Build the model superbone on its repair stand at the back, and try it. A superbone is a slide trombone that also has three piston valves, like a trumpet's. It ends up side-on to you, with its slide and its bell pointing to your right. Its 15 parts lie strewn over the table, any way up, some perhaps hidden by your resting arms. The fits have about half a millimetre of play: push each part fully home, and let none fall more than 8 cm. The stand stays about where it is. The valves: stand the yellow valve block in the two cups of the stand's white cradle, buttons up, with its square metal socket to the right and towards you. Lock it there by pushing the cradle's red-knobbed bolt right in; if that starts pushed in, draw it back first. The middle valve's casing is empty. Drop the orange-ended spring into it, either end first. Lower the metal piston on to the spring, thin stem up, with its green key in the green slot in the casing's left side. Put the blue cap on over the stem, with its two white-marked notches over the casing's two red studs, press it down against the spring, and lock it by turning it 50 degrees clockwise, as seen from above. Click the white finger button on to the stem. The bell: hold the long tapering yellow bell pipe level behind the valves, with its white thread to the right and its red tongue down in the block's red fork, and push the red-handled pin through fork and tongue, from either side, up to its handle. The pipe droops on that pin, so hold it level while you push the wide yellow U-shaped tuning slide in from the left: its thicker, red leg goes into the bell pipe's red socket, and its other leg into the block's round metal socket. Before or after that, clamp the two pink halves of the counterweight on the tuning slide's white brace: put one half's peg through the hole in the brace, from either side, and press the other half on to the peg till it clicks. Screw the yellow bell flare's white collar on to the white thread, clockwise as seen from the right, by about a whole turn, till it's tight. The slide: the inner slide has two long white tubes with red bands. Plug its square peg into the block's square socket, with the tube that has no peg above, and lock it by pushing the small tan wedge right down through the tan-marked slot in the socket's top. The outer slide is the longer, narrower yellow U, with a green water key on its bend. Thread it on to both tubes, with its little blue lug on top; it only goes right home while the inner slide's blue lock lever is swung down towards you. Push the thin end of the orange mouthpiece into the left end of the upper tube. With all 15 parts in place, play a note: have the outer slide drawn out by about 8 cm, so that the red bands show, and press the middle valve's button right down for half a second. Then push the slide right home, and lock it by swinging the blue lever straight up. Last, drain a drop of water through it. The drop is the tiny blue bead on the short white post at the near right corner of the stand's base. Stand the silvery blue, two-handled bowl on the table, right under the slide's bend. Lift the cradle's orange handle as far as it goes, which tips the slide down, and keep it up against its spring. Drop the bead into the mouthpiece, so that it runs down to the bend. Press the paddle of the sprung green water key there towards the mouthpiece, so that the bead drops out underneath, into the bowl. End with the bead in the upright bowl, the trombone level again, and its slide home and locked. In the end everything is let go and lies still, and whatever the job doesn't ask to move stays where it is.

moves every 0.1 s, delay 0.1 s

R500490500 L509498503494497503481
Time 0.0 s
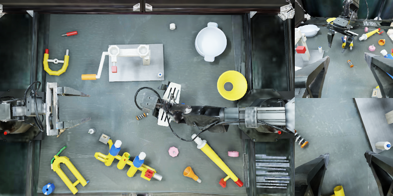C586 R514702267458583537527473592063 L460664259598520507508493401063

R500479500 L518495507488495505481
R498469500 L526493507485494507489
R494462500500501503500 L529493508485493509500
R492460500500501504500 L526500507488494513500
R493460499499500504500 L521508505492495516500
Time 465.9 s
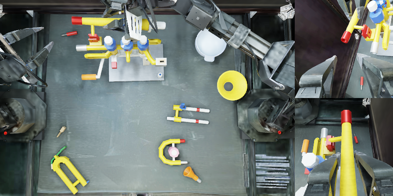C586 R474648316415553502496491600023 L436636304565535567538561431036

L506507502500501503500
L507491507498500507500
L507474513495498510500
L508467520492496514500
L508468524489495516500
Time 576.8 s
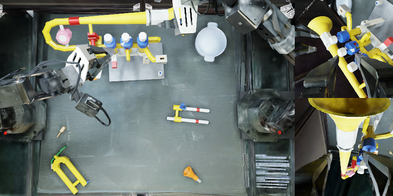C586 R512638317463592512517519403053 L481635292569555547454583470029

R500516504501503504500
R500516504501503504500
R499510502501502502500
R498509503
R498509502501501502500
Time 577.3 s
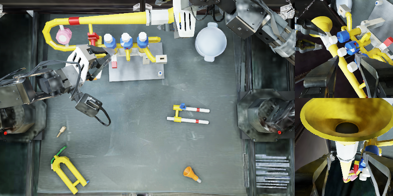C586 R512644318460591514513521403053 L481635292569555547454583470029

R497508502
R497506502
R496505502
R496505502
R496506501
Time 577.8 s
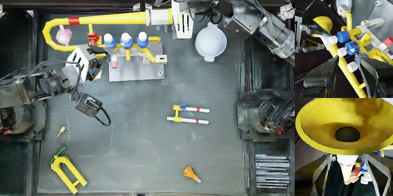C586 R512646319459590515512522403053 L481635292569555547454583470029

R496508501
R495508501
R495508501
R496508500
R496508500
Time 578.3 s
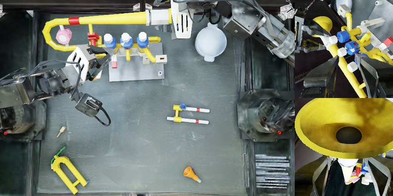C586 R511647320458589516511522403053 L481635292569555547454583470029

R496507500499500499460
R496506500499500499460
R497506499499499499460
R497505500499500499460
R497505500499500499460
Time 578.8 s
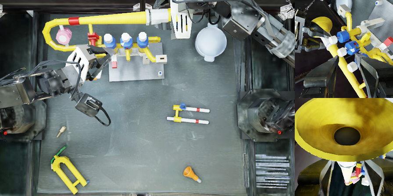C586 R511648319458590515511522403041 L481635292569555547454583470029

R496505500
R496504500
R496504500
R496504500
R496504500
R496504500
R496504500
R497504501
R498503501
R498504500
R498504500
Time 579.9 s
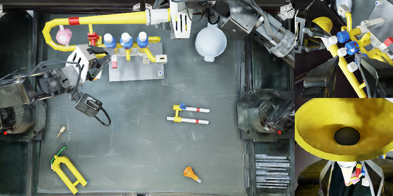C586 R511648320459590515511521403041 L481635292569555547454583470029

R498503500495499500490
R498503500490499500490
R497503499485499499490
R497503499482499499490
R498504499479499499490
R498503498478499499490
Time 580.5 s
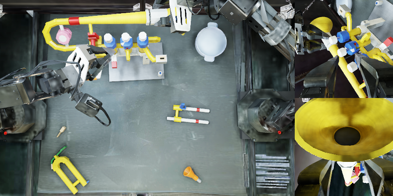C586 R510648320460592495512500401041 L481635292569555547454583470029

R498503498477498499490
R498503498476499499490
R498503498476499499490
R498503498476499498490
R498503498481499499490
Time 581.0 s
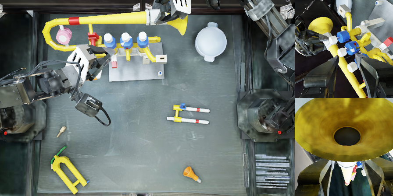C586 R510648321462585463513465407041 L481635292569555547454583470029

R498503497486499499490
R498502497492500499490
R499503498496500499490
R498502498
R498503497
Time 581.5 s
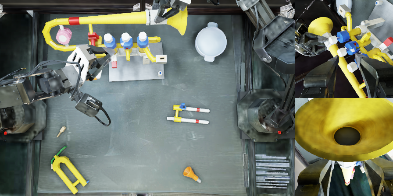C586 R510648321463580453514455412041 L481635292569555547454583470029

R499502497
R498503498
R498503498
R499502497
R499500498
R499497498500499500490
R498498498500499500514
R498498499500500500514
R499499499500500500513
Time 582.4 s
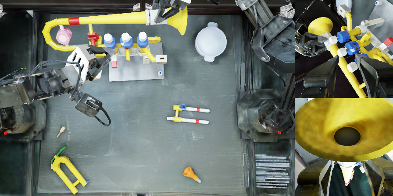C586 R510649321464580452514454412052 L481635292569555547454583470029

R499496497
R498495497
R499494497
R499495497
R508489500
R516484503
R520478505503500502500
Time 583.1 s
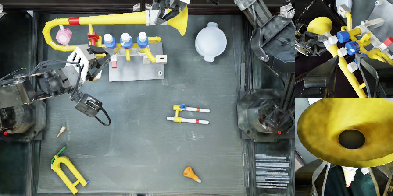C586 R511649321465580451513453413054 L481635292569555547454583470029

R521473506505501503500
R516469502510501503500
R511470498513500502500
R505473494518500502500
R501474491521500502500
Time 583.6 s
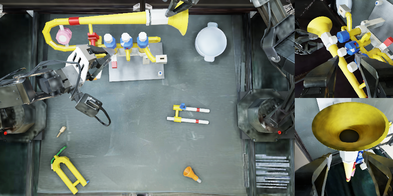C586 R518641325463585463512465407054 L481635292569555547454583470029

R498478488523499502500
R498481488523499502500
R500486489523499502500
R501491491523500502500
R501496491523500502500
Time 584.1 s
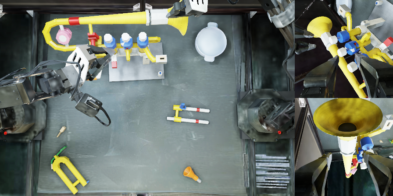C586 R518637322462592490511494401054 L481635292569555547454583470029

R499498490522499502500
R499501492520499502500
R500503493517498501500
R500503494514499501500
R501503495511499501500
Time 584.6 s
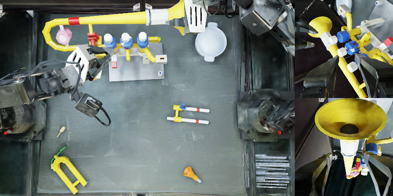C586 R518639319460590518511524404054 L481635292569555547454583470029

R500502495509499501500
R500502495507499501500
R500502495505499501500
R499501495504499501500
R499500496504499501500
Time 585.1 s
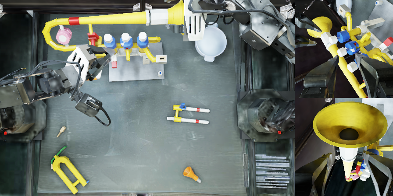C586 R518641318459588526511533406054 L481635292569555547454583470029

R499500495503499501500
R500499496
R499498496
R499497496
R499497496
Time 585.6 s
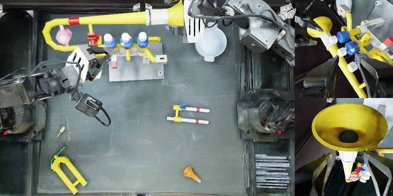C586 R518642318459587528510535407054 L481635292569555547454583470029

R499497495
R499496496
R499497496
R499497496
R499497496
R499496496
R499497496
R499497496
R499497496
R500497497
R500499497
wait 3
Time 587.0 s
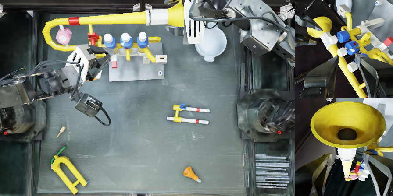C586 R518641317458586528511535407054 L481635292569555547454583470029

hold
R497506502
R494511503
R495511503500500499500
R494515504
R494516505
R495514504
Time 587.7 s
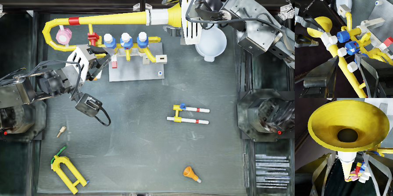C586 R516643318458586529511536407054 L481635292569555547454583470029

R495513504
R496513503
R497511503
R496510503
R497510502
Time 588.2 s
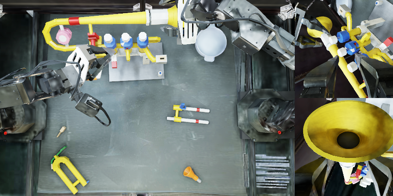C586 R515646319458586529511536407054 L481635292569555547454583470029

R497510502
R497510503
R498509502
R499507501
R499506501499500498460
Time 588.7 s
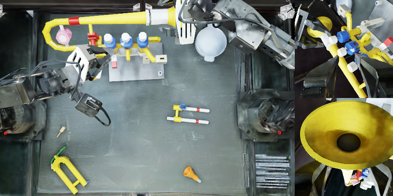C586 R514648320458586529511536407054 L481635292569555547454583470029

R499506501499500498460
R499505501499500499460
R499504502499500499461
R499504502499501499461
R499505502
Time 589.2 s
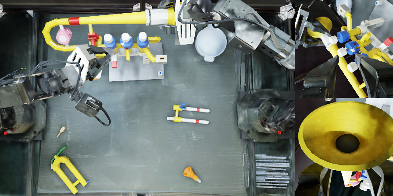C586 R514648320458586529511536407040 L481635292569555547454583470029

R499504502
R499504502
R499503501
R499504502
R499504501
R498504501
R499503501
R499504502
R499504502
R499504502
R499504502
R498504501
R499504501
R499503501
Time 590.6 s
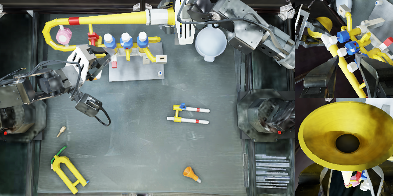C586 R514649320459587528511536407040 L481635292569555547454583470029

R500503501
R500502501
R499502500495499499490
R499503500490499499490
R499503501485500499490
R500503501482500499490
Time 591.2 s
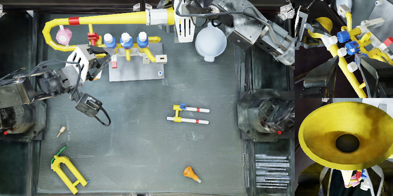C586 R513649320460589522511529405040 L481635292569555547454583470029

R501502500479499499490
R501503499477499499490
R501503499476499499490
R501502499476499498490
R501502499476499498490
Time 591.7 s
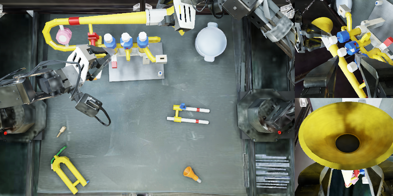C586 R513649320461592493512498401040 L481635292569555547454583470029

R500502499476499499490
R501501499476499499490
R501502498476499498490
R501502498476499498490
R501501498476499498490
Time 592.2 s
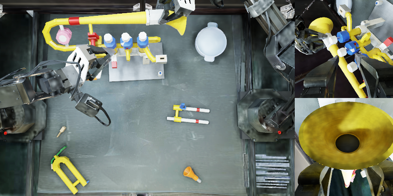C586 R513649321464583457514460410040 L481635292569555547454583470029

R500501497477499499490
R501501498478499499490
R501500498486500499490
R501500498493500499490
R501500498
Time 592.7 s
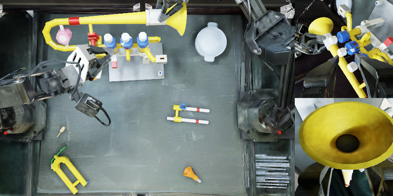C586 R513649321465570438514439422040 L481635292569555547454583470029

R501500498
R501500497
R501501498
R501501498
R501501498
hold
R501501498
R500499498
R500498499500500500490
R500498499500500500514
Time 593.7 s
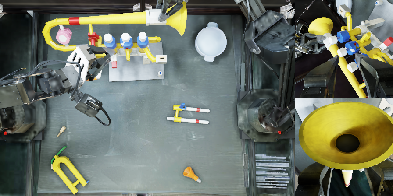C586 R513649321466570437514438423040 L481635292569555547454583470029

R500498499500500500514
R500498499500500500512
R501495499
R501494498
R501493498
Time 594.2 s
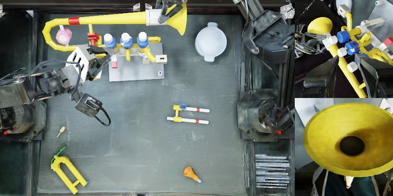C586 R513650321467570437513437423053 L481635292569555547454583470029

R501493498
R508489501
R514485505502500501500
R513485505
R511484505506501502500
R509483505510501503500
R507481501516501503500
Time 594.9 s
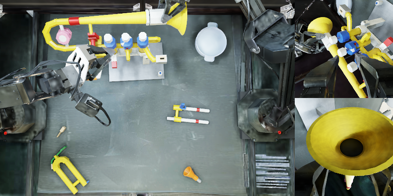C586 R515650322468572438514439422053 L481635292569555547454583470029

R503481499519502503500
R501482496521502503500
R499484494522501503500
R498483493523501503500
R498484494523501502500
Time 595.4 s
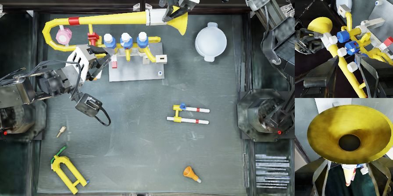C586 R515646322465585461513463408053 L481635292569555547454583470029

R498485494522500502500
R499486495521500502500
R500487496519500503500
R501487496516500503500
R501488496513500502500
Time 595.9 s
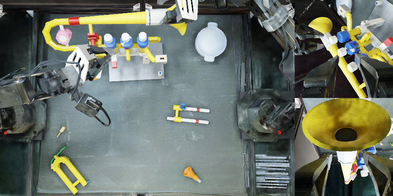C586 R514644320463592488513492401053 L481635292569555547454583470029

R501490497511500502500
R501491497508500501500
R501491497507500502500
R502492498505500501500
R502492498505500502500
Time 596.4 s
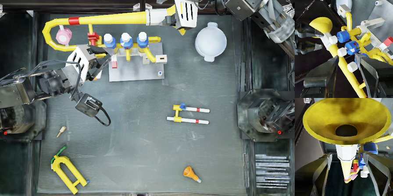C586 R513643319462592500513506401053 L481635292569555547454583470029

R502492497504500502500
R502492497503500502500
R502492497
R502492497
R503493498
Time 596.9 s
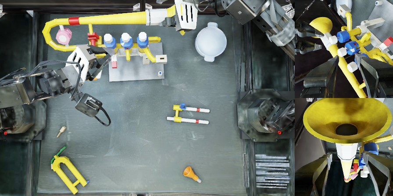C586 R513642319461592503513508401053 L481635292569555547454583470029

R502493497
R502493498
R502493498
R502493497
R502493497
R502493497
R502493497
R502493497
R502494499
R502497500
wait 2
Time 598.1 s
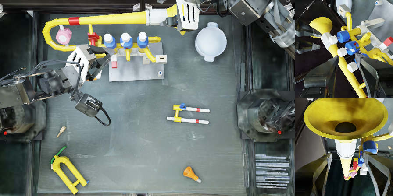C586 R514640319460592504512510401053 L481635292569555547454583470029

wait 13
R496507501499500499500
R494512502498499499500
R494514502
R493515503
R492515503
R493516502498499498500
R493515501
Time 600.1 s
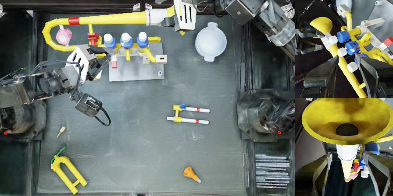C586 R512644320461592503512508401053 L481635292569555547454583470029

R493514500
R493510499
R493509499
R494510499
R494512498
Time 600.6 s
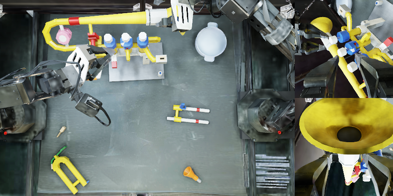C586 R511646320461592502512508401053 L481635292569555547454583470029

R494512498
R494510498
R495509497
R496508498499499499460
R496507498500499500460
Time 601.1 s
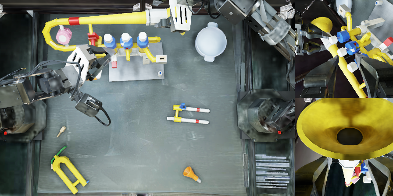C586 R510648320461592502512507401047 L481635292569555547454583470029

R496506499500499500461
R498506499500499499461
R498506499500499499461
R498506499
R498506499
R498505499
R498505499
R498505499
R498505499
R498505500
R498505499
R498505499
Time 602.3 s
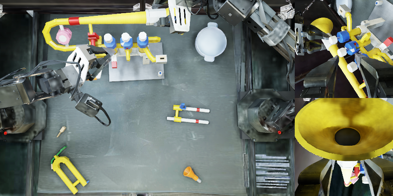C586 R510648320461592502513508401040 L481635292569555547454583470029

R498505499
R498505499494499499490
R498505499489499499490
R498504499484499499490
R498505499481499498490
R498504499478499498490
R498504499476499498490
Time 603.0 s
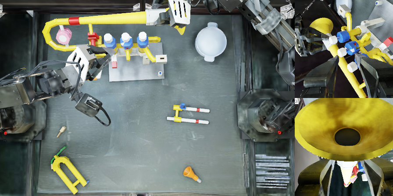C586 R510648320462591485515490402040 L481635292569555547454583470029

R497504498475500498490
R498505498475500498490
R498504497476499498490
R498503497476499498490
R498503497481499498490
